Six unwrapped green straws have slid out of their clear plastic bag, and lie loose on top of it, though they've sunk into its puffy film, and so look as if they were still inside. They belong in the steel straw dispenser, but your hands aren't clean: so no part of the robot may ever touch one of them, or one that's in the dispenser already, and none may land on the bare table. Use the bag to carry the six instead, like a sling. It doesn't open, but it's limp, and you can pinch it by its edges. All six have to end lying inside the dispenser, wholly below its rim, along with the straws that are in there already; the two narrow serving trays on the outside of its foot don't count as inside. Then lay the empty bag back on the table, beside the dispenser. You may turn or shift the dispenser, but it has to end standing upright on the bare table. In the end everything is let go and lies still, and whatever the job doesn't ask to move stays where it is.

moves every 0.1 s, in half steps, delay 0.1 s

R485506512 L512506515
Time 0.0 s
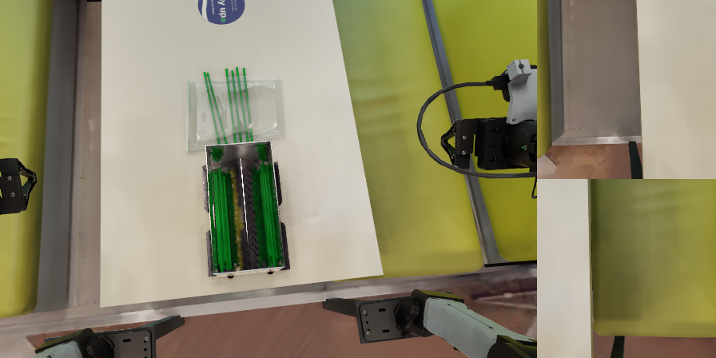C574 R587630305495589545600502508098 L410631289498590543600498508098

R471512522501500503500 L523512527501500498500
R450522539 L537522549501500496500
R438532550498504506500 L543530562500498493500
R438534555498506506500 L542532566502496494500
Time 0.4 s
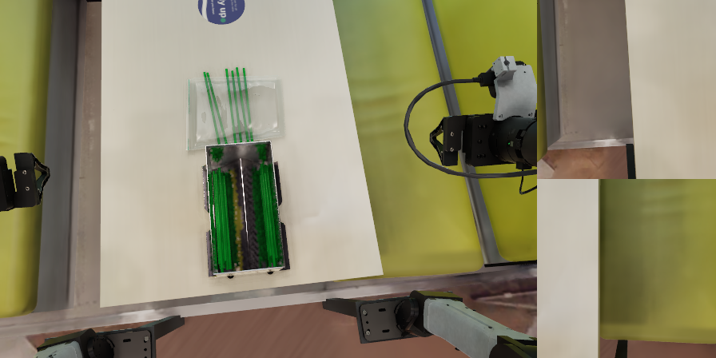C574 R579632309492589545599503511098 L416633294501590543600497505098

R441534557500508507484 L541532568503494492484
R441534557502510508484 L541530568504492493484
R437534559503510509491 L544530572506492492491
R455526547502508508500 L530524556504492493500
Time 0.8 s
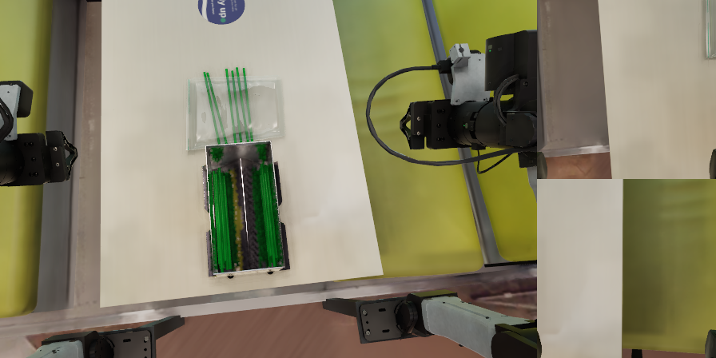C574 R570636316489589544599506511083 L424638302504590543600493504083

R455528547503508509483 L530526556504492493483
R449532548503508509483 L534528558506494492483
R434538552502506511491 L545536566504496491491
R450532543502506508500 L535530552503496492500
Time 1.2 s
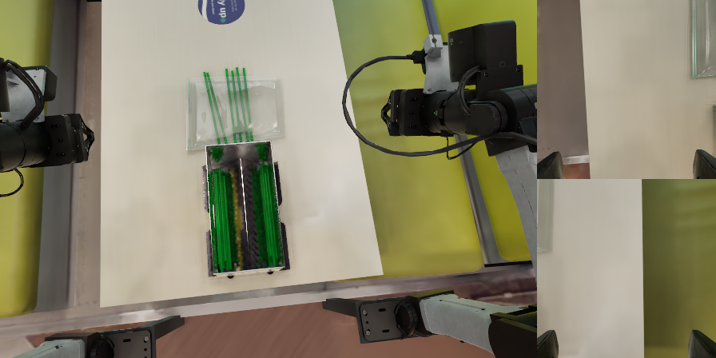C574 R561641323486588545599511510066 L431643311507589544599489506067

R451534545502506508483 L536532555503496492482
R448536547502506508483 L539532557504496491482
R436542554502506511491 L547540567503498488491
R450536543502506508500 L537532553502498489500
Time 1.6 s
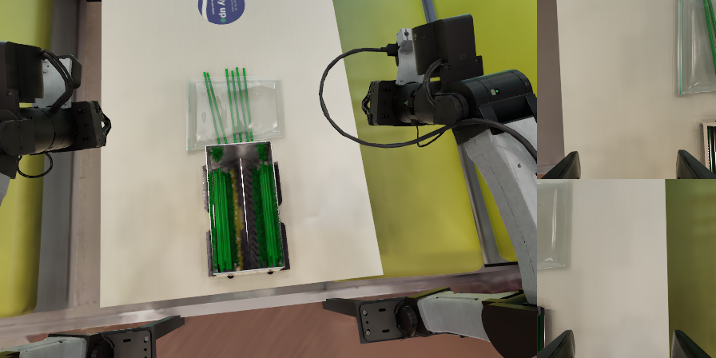C574 R554646328483588545599515509049 L436647318509589545599486506049

R450536543502506508487 L537532553505498489486
R447538544503506509487 L542530556508498488486
R435546551502504511493 L552538566507500486493
R449540541502504508500 L542536552503500488500
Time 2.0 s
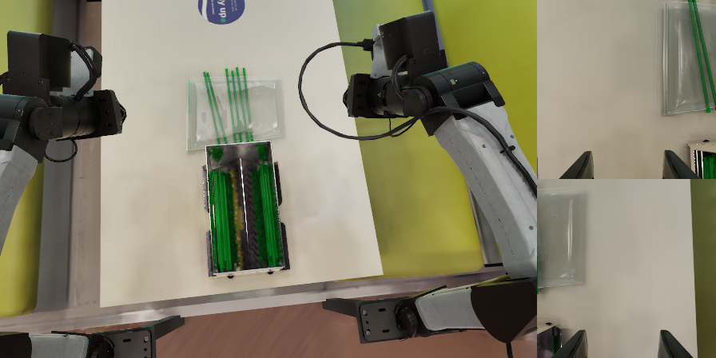C574 R545653335480587545598519507036 L442653327514588546598482506036

R449542541502504508494 L541540551502498489494
R445540543502504511495 L541538554505498489494
R435550548504502512500 L550544562506500487500
R447542540502502511500 L541536551505500489500
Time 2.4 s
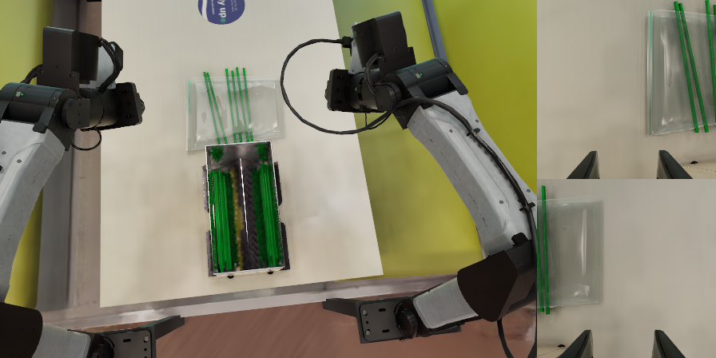C574 R538660341478586545597522506031 L448661333517587546597478506031

R447542540503502509500 L540538553505500489500
R444544542503502509500 L540536555507500490500
R434554545502502511500 L547544562508500488500
R447544537503502509500 L541534551507500490500
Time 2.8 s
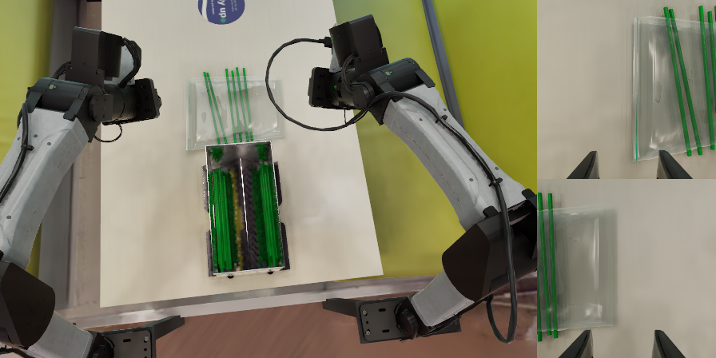C574 R531668346476586545597525505031 L454669340520587545596474506031

R450540539505502511500 L538534551507500490500
R451534542508502510500 L537532553508500491500
R449542541506502509500 L536538555508500491500
R448546535504500508500 L536540548507500493500
